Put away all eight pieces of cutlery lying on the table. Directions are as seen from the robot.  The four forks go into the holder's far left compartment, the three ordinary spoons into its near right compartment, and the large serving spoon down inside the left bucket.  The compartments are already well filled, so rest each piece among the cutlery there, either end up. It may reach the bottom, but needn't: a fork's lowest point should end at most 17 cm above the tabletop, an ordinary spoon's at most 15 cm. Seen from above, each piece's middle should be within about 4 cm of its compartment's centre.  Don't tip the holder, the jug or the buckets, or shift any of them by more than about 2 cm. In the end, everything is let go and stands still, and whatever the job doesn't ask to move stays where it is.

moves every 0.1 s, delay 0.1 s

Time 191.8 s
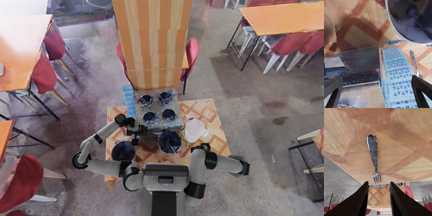C560 R599835342552585496511499599028e611737298 L464785361499600501400499501089e404724302

R499505498
R499505498
R500505498
R500504499
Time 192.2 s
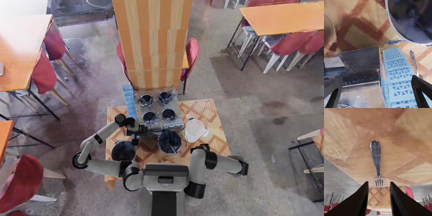C560 R598837341552585495510500599028e610738298 L464785361499600501400499501089e404724302

R500504499
R500504500
R499505500
R500505501
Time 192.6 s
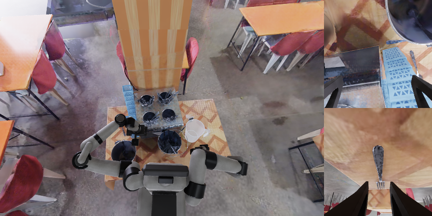C560 R598839340552585494511501599028e610740298 L464785361499600501400499501089e404724302

R500504501
hold
hold
hold
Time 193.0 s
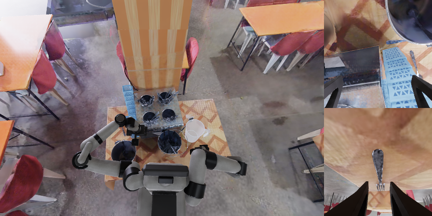C560 R598840340552585494511500599028e609741298 L464785361499600501400499501089e404724302

hold
R501505500500498499500
R502511500500497499500
R502511498
R501511498500498500500
R501512500500497500500
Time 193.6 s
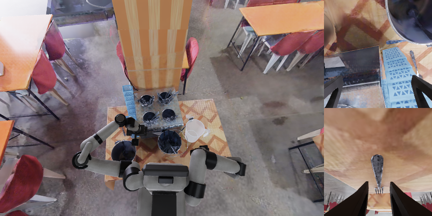C560 R599843341554584496508499600028e609743298 L464785361499600501400499501089e404724302

R501511498
R500508497
R499507499
R499507499
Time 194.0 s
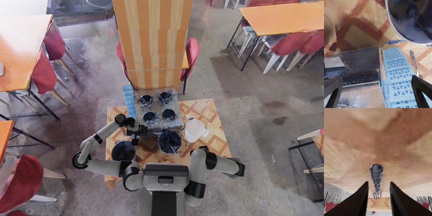C560 R600847341554584498506499600028e608745298 L464785361499600501400499501089e404724302

R499506498
R499504498
R499504498
R499503499499500501472
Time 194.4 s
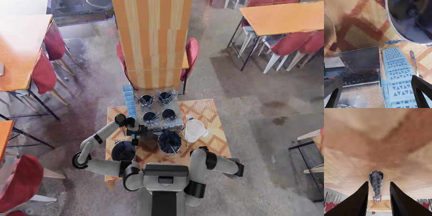C560 R600848341554584498506499600028e608747298 L464785361499600501400499501089e404724302

R499502498499500501472
R500501499500500500485
R500501497499500500487
R500501497499500500487
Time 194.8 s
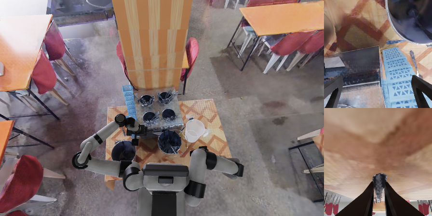C560 R600849341554584498505499600013e608747298 L464785361499600501400499501089e404724302

R500500498499500500487
R500494498
R500488498
R499490498
R503488501
R503485500
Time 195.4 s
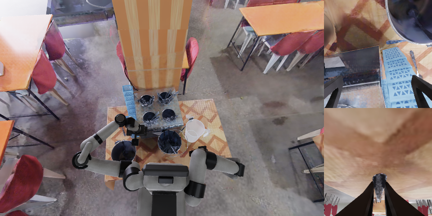C560 R598847341553585498504500600013e608745298 L464785361499600501400499501089e404724302

R503482499
R503482500
R504484500
R503490500
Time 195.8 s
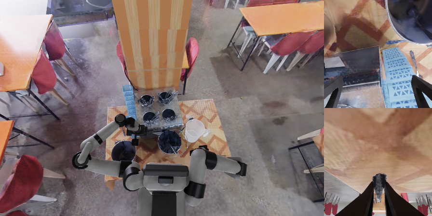C560 R598841341553585498504500600013e609741298 L464785361499600501400499501089e404724302

R503495500
R502497499
R502498498
R502498498
R502498498
R502498499
R502498499
R502498499
R502498499
R501498500
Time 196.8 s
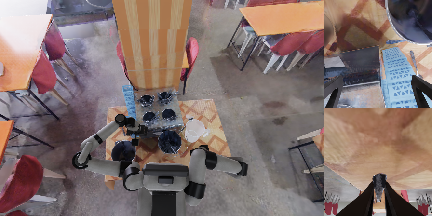C560 R599840341553585497505500600013e610740298 L464785361499600501400499501089e404724302

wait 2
R501493501500501501490
R501487502499501502490
R502484503
R504484505499501501490
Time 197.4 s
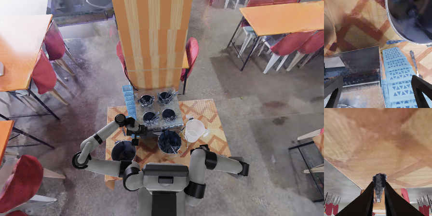C560 R599837341552585497505500600013e611737297 L464785361499600501400499501089e404724302

R502484504498501502490
R502484502498501502490
R503484503499501502490
R503485503498501502490
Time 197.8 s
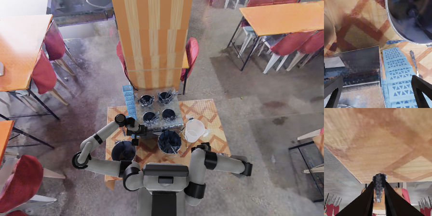C560 R599831342550587495506502600013e612732297 L464785361499600501400499501089e404724302

R502485504
R501485504499501501490
R500485504499501502490
R502485504
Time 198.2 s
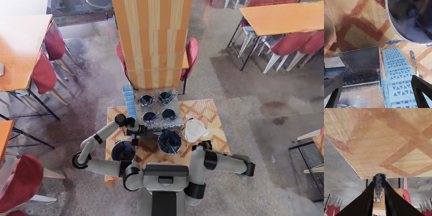C560 R599826344548588494507504600013e613727296 L464785361499600501400499501089e404724302

R502484505499501502490
R500484504
R501484504499501502490
R501485503
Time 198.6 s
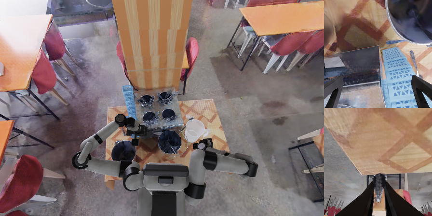C560 R599820346545589492508505600013e613722295 L464785361499600501400499501089e404724302

R501485505500501502490
R499486506
R499486509500501502490e498486503
R499486508e497486503
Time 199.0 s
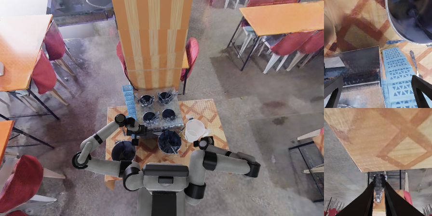C560 R600814347543590491509505599013e614718294 L464785361499600501400499501089e404724302

R501485512501501501490
R497486512502501502490
R497487508501501503490
R497487506
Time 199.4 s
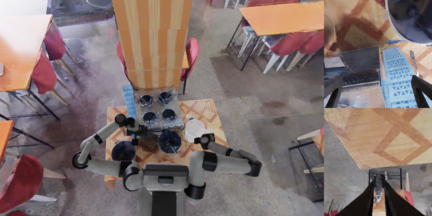C560 R599809351541591491511504599013e613714295 L464785361499600501400499501089e404724302

R499488509501501502490
R498489511501502502490
R497490511501501503490
R496490511501501503490e497491504
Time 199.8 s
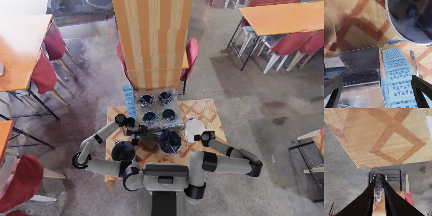C560 R599805355538592492512503599013e613712295 L464785361499600501400499501089e404724302

R497490512501501502490e496491505
R498489516502501502490
R494488517503501503490
R496491513502501503490
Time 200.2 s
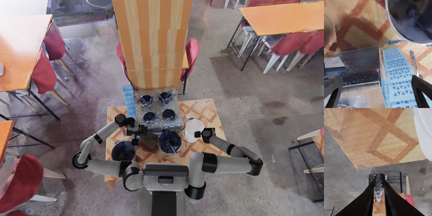C560 R598801359535593493515502599013e612709296 L464785361499600501400499501089e404724302

R496493512502501503490
R496494514502502503490
R495494515502502503490
R495494515502502503490
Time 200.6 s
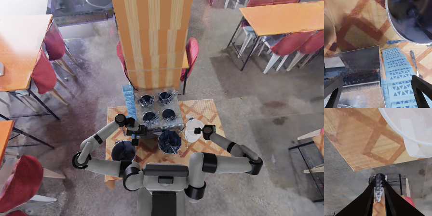C560 R597798364532595494517500599013e612709297 L464785361499600501400499501089e404724302

R495494514502501503490
R495494514502501503490
R495494514502502503490
R494494514502502504490
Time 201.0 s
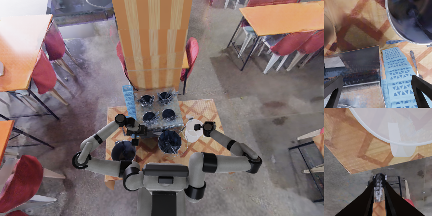C560 R596796369529596497519497598013e612710299 L464785361499600501400499501089e404724302

R494494515502502504490
R495496515502502504490
R494497514502502504490
R493498514502501504490
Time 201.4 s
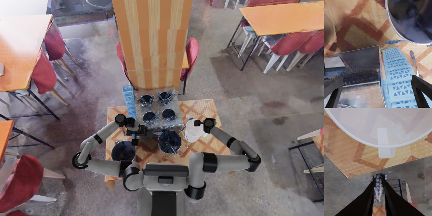C560 R595794375524597499523495597013e611711301 L464785361499600501400499501089e404724302

R493498515502501504490
R493498515502502504490
R493499514502502505490
R493499513502502505490
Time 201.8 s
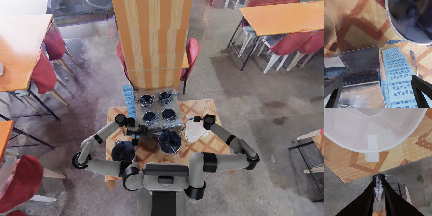C560 R593792381520598502526493596013e611713304 L464785361499600501400499501089e404724302

R494500513502502504490
R492501514502502504490
R491502514502502505490
R492501514502502506490
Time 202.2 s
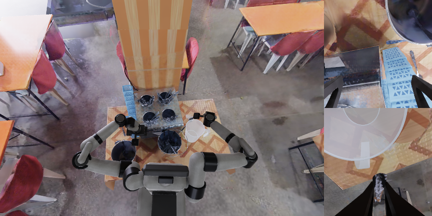C560 R591791386515599504529492595013e610715306 L464785361499600501400499501089e404724302

R492501514502503505490
R492501514502503505490
R490502514502502506490
R494501510502502504490
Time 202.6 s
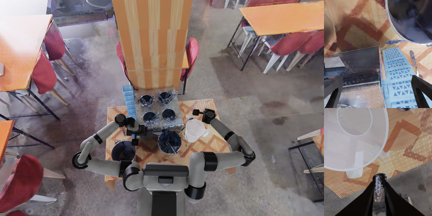C560 R589790392508599507533490594013e610718309 L464785361499600501400499501089e404724302

R494503509502502504490
R491503511502502505490
R491503514502503506490
R490503514501503506490
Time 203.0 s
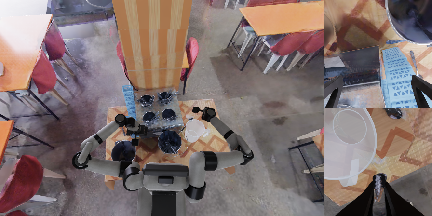C560 R587790396503599510537489592013e609720311 L464785361499600501400499501089e404724302

R490503513501503506490
R490503513502502506490
R492503510502502505490
R492504510501502505490
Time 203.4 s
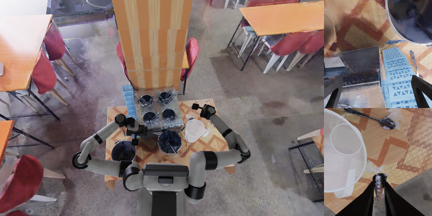C560 R584791402497599513541489591013e607724314 L464785361499600501400499501089e404724302

R489505511501503506490
R488504513502503507490
R487505512502503507490
R489506511501503507490
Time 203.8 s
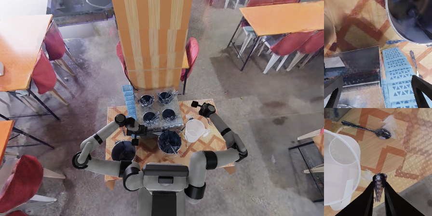C560 R581792407491598516546490589013e606727316 L464785361499600501400499501089e404724302

R489505511501503507490
R488505511501503507490
R487506511501503507490
R486507510501503508490
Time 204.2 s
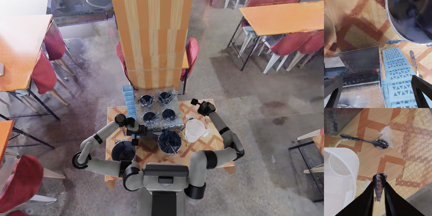C560 R578793411483597518550493586013e604732318 L464785361499600501400499501089e404724302

R486507510501503508490
R487506510501502507490
R488505509501502506490
R487505508501502507490
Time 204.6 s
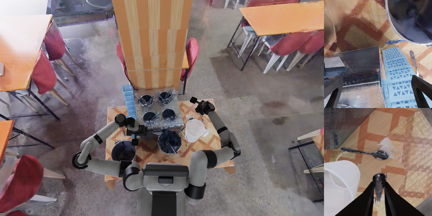C560 R574795415476595520554496584013e601736321 L464785361499600501400499501089e404724302

R487507508501503507490
R486508509501503507490
R485508509500503508490
R486507509501503508490
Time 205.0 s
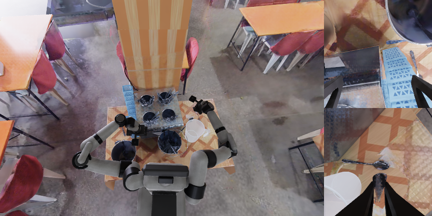C560 R570797419469592523558499581013e599740322 L464785361499600501400499501089e404724302

R489506507501503506490
R488507506500503506490
R487507507500503507490
R486508508500503508490
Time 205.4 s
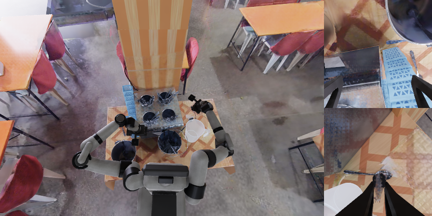C560 R566799422462589525561503579013e596744324 L464785361499600501400499501089e404724302

R486509507500503508490
R486508506500503507490
R487506506501502506490
R491504504501501504490
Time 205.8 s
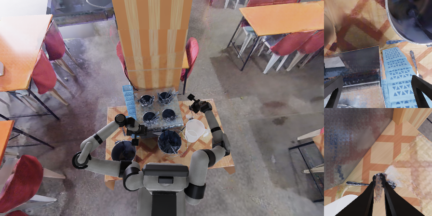C560 R562802425456585527564509576013e593748325 L464785361499600501400499501089e404724302

R493505503500502504490
R494506503500502504490
R493507503500502504490
R492507502500501504490
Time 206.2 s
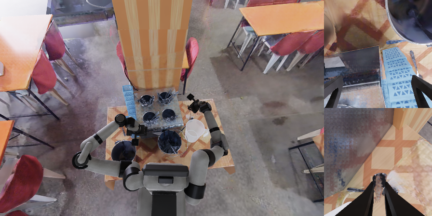C560 R560803426453584529566511575013e591750326 L464785361499600501400499501089e404724302

R493505503500501504490
R494504503500502503490
R494504503501502503490
R493504502500501503490
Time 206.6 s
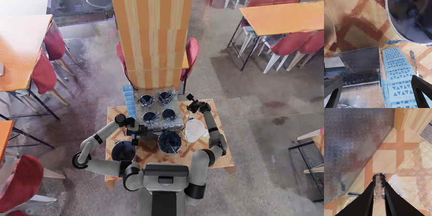C560 R559805427451582530566513574013e589752327 L464785361499600501400499501089e404724302

R494505501500501503490
R494504502
R495503503500501503490
R495503502500501503490
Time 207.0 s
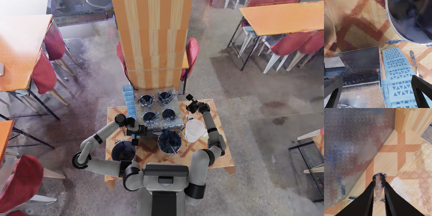C560 R557807428449581530567515573013e588753327 L464785361499600501400499501089e404724302

R496503502500501503490
R494503502501501503490
R494504502501501503490
R494504502500501503490
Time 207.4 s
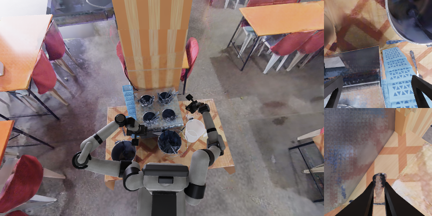C560 R556808428448579531568516572013e587754327 L464785361499600501400499501089e404724302

R495503502
R497501502
R498499502
R498499501
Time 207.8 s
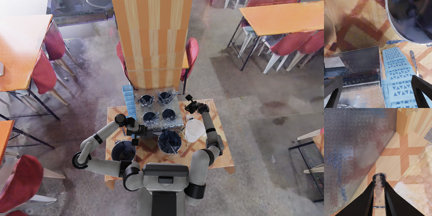C560 R555810428447579531568518571013e586755327 L464785361499600501400499501089e404724302

R498499501
R498499501
R499499501
R499499502
R499499502
R498499501
hold
R499499501
R499499501
R499499501
R501504502
R503510503501499501490
R502510502
R501509501
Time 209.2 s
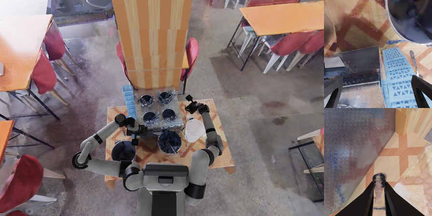C560 R556812429446578532568518572013e585755328 L464785361499600501400499501089e404724302

R498507501
R503506498500500502490
R510504496500500504490
R513502495501500504490
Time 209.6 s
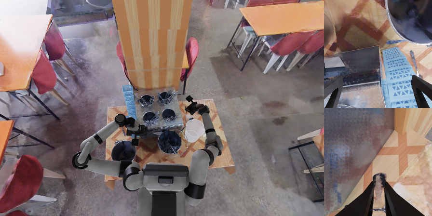C560 R556814429445577532567518572013e585756328 L464785361499600501400499501089e404724302

R516501496501500504490
R515501497500500505490
R514499498501500505490
R515500498501500505490
